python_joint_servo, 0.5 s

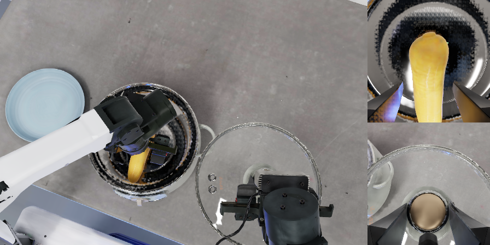R joints 36 71 72 -52 11 14, 294 -144 229, 58 18 -80, 29 -96 -1, 45. L joints -33 107 85 -67 -1 -40, 293 111 79, 0 1 -100, 10 -100 -1, 58. Camera 204 -27 806, 24 9 -97, 33 -94 0
right.servo_j([0.620, 1.242, 1.264, -0.913, 0.189, 0.242])
right.gripper.move(0.045)
left.servo_j([-0.581, 1.865, 1.486, -1.166, -0.026, -0.691])
left.gripper.move(0.058)

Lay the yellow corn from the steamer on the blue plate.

right.gripper.move(0.000)
left.servo_j([-0.582, 1.875, 1.459, -1.135, -0.020, -0.691])
left.gripper.move(0.015)
